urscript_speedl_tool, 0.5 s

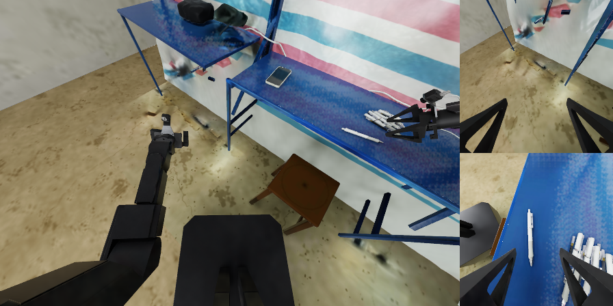R 579 386 323, -55 76 34, 52 0 86, 74. L -253 517 391, -10 55 83, 99 14 3, 99. Base. Camera 454, 1 87 49, 100 -1 0

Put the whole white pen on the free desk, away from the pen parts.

speedl(in_tool([-0.003, -0.003, 0.008, 0.01, 0.00, 0.00]), a=5) # right
rq_move(68) # right
speedl(in_tool([-0.007, 0.001, 0.003, 0.00, -0.02, 0.00]), a=5) # left
rq_move(2) # left
set_base([0.000, 0.000, 0.000])
